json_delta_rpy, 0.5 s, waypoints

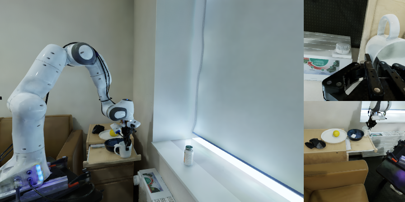R 531 -47 233, 3 7 -100, 48 87 7, 7. Camera -207 -846 709, 78 61 -13, 62 -79 0

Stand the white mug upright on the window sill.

{"arm": {"position": {"x": -25.4, "y": -45.0, "z": 75.4}, "rotation": {"roll": -0.1, "pitch": 0.0, "yaw": -2.0}, "grip": 0.00}}
